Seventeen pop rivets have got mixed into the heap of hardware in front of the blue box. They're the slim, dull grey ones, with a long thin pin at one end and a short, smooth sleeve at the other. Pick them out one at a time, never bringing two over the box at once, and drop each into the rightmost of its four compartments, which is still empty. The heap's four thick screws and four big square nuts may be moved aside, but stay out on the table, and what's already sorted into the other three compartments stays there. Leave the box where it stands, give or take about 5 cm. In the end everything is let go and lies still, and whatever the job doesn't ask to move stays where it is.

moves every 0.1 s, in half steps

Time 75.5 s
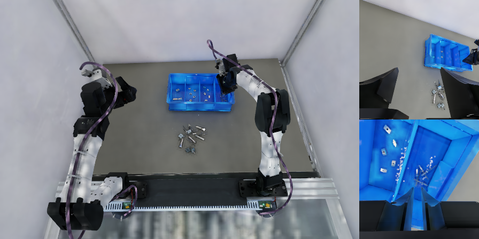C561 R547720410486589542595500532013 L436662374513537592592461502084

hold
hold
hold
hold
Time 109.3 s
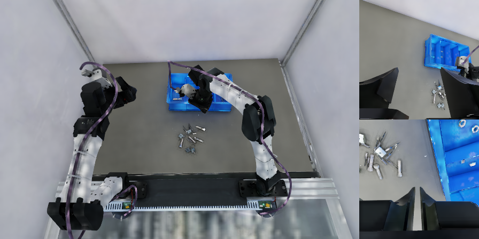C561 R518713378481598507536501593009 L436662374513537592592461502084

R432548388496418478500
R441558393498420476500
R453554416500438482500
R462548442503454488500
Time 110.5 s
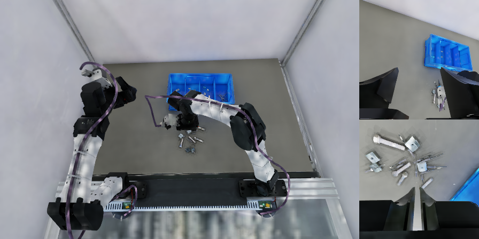C561 R505724357492600499487500599009 L436662374513537592592461502084

R501510492
R500502496
hold
R502496500
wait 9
R498496502
R498496502
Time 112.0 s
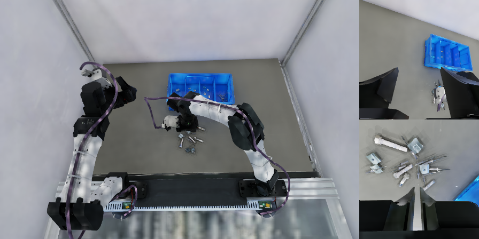C561 R505725356494600497487502599009 L436662374513537592592461502084

R498496502
R498496502
R498508504504502504500
R499518508505504506500
R501530508507506507500
R503538508507508507500
R501530508507506507500
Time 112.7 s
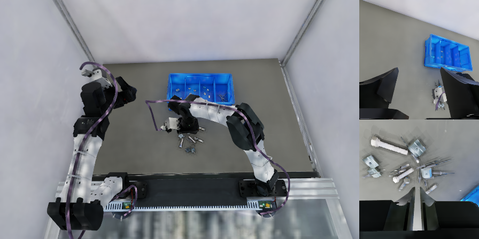C561 R506730356494600497487502599009 L436662374513537592592461502084

R497516512507506507500
R493504513507506507500
R499500510505506506500
R503500506502506504500
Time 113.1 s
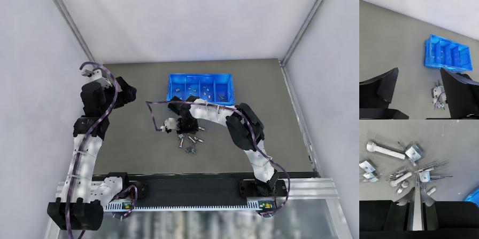C561 R505731356492600499487500599009 L436662374513537592592461502084

R505500506502506504500
R502500504502506504500
R502500504502506504500
R500496504
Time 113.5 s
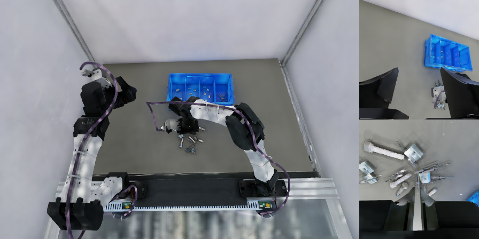C561 R505732356492600499488500599009 L436662374513537592592461502084

R498492504
R498490502
R498492500
hold
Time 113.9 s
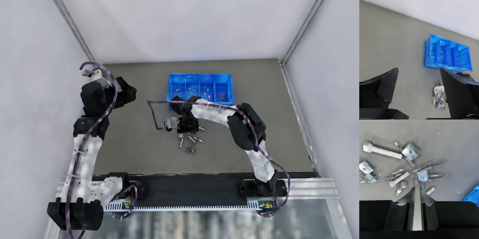C561 R505731357490599501490498599009 L436662374513537592592461502084

hold
R502504498
R502504498
R502504498
R502504498
R502504498
hold
R504512498498498496500
R506520495495498494500
R506526495495498492500
R507530493493498493500
R507532493493498491500
R509536493493498491500
R507532493493498491500
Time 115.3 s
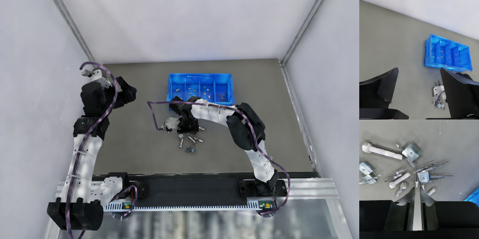C561 R505732357490600500490499599009 L436662374513537592592461502084

R508528495493498493500
R508524495495498494500
R506522495495498494500
R506522495495498494500
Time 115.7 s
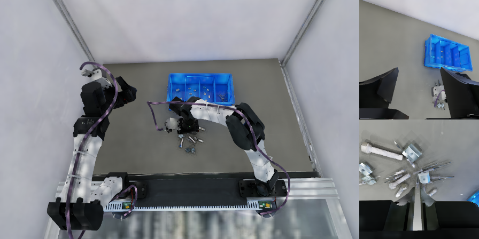C561 R505733357491600499490500599009 L436662374513537592592461502084

R506520495495498494500
R504518496495498494500
R504514498
R500504500
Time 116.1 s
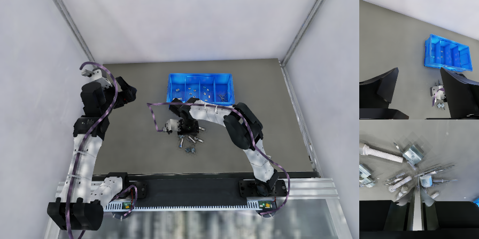C561 R506735356493600498490501599009 L436662374513537592592461502084

hold
hold
R498500502500500500491
R498500502500500500491
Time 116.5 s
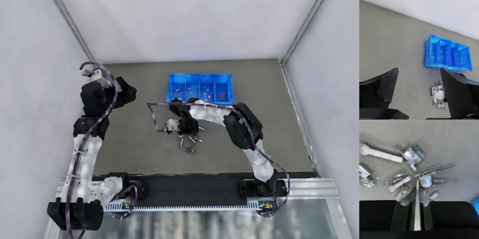C561 R506735356493600498489501599004 L436662374513537592592461502084

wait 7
R498490500500500502496
R500480500500502504496
R500452500499500510496
R498424500500500516496
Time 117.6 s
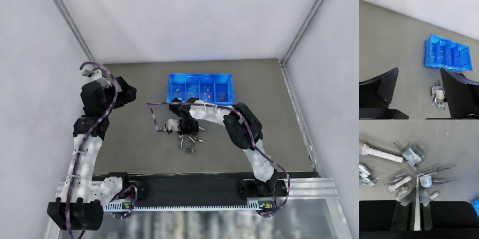C561 R506735356493600497489503599004 L436662374513537592592461502084

R498402500500500522496
R494382503503500526496
R490386503505500526496
R490402501506498521496
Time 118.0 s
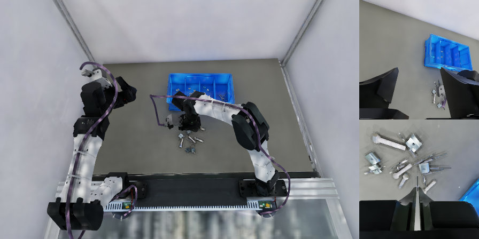C561 R506725357486599496490503599004 L436662374513537592592461502084

R494434497503498514496
R497454494503498510496
R498460496503498510496
R496460500505498510496
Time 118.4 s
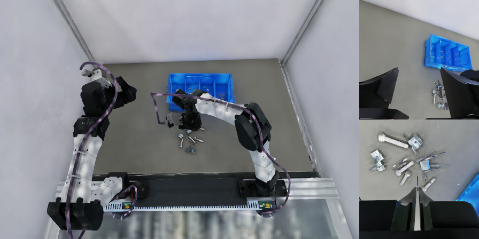C561 R506723356485599495490503599004 L436662374513537592592461502084

R496460500505498510496
R496460500505498510496
R496462502505500510496
R496472502505500508496
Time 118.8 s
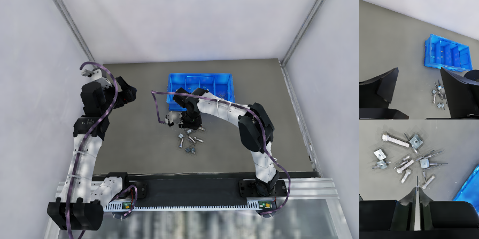C561 R506719356481598497489501599004 L436662374513537592592461502084

R498486502
hold
R500508500
R500508500
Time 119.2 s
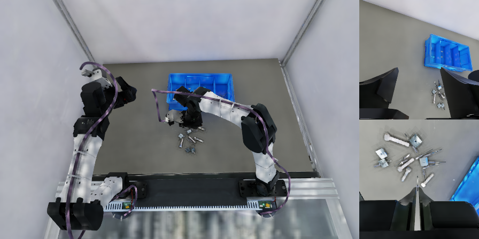C561 R506717356480598497489500599004 L436662374513537592592461502084

R500508500
R500508500
R500508500
R500508500
R500508500
R500508500
R500508500
R500508500
R500506500
R500506500
R500504500
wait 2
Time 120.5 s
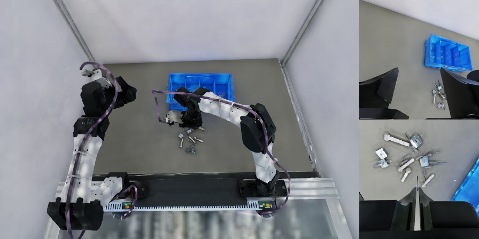C561 R506718356481598497489501599004 L436662374513537592592461502084

hold
R513494509500506500496
R528486515500514502496
R558472534501534506496
R583458546501554512496
R600446556502570516496
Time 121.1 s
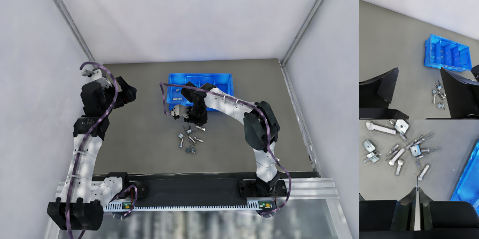C561 R515717362480598499505502600004 L436662374513537592592461502084

R603432564506580519496
R592434573510582523496
R586446576510582521496
R577460583510582521496
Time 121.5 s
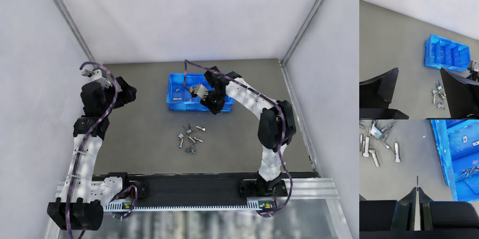C561 R532710375475596512545500589004 L436662374513537592592461502084

R572466591512582519496
R559468607516584518496
R551470623520584518496
R542486634522586514496
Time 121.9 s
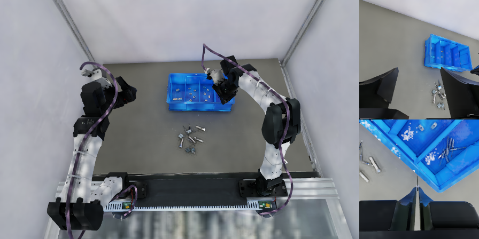C561 R542707387475594525573501569004 L436662374513537592592461502084

R540504637521588512496
R530538614517572508496
R522560596517556506496
R511558565514536503496
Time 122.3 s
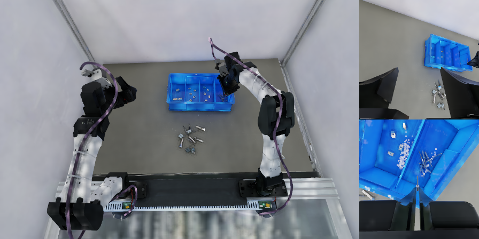C561 R547714404483591537592502538004 L436662374513537592592461502084

R505548546514522501496
R503528526510514501496
R504510520510508499496
R504502516508506499496
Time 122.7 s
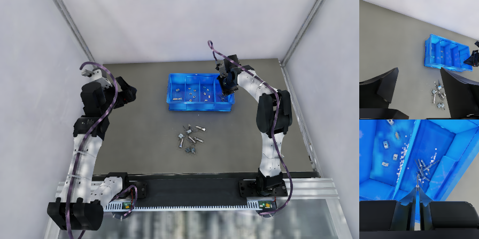C561 R547719407484590540594502534004 L436662374513537592592461502084

R505502512506506499496
R505504508506506497496
R505504508504506498496
R505502506504506498496
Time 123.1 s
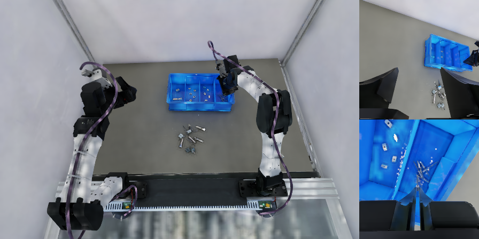C561 R547720407485590542595501532004 L436662374513537592592461502084

R503498506
R502498504
hold
hold
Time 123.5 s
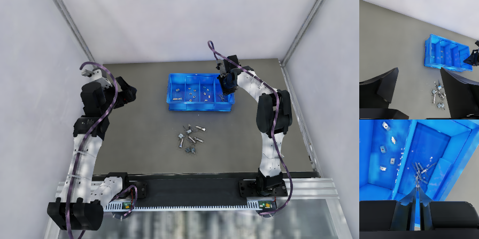C561 R548720408486589543595500531004 L436662374513537592592461502084

hold
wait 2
R500498498500498500514
R500498498500498500514
R500498498500498500513
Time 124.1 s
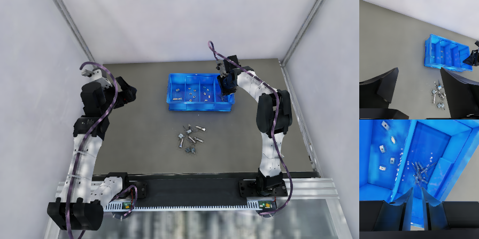C561 R548720408487589543595500531016 L436662374513537592592461502084

hold
hold
hold
hold
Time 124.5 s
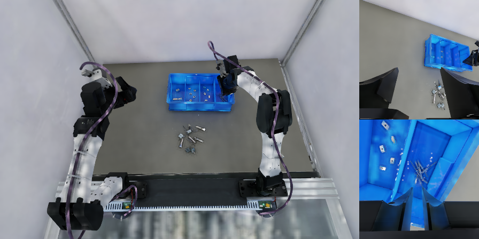C561 R548720408487589543595500531017 L436662374513537592592461502084

R498480498
R498464498
R489432487496484498500
R478398480494468499500
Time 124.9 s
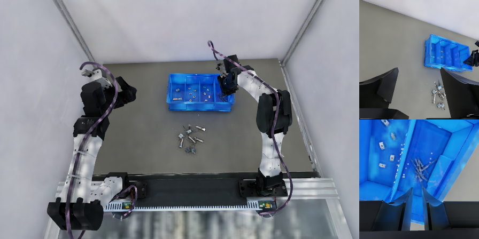C561 R548717407487590541595499532017 L436662374513537592592461502084

R458396464492446497500
R439420436485430493500
R424468403479420488500
R412490388474414487500
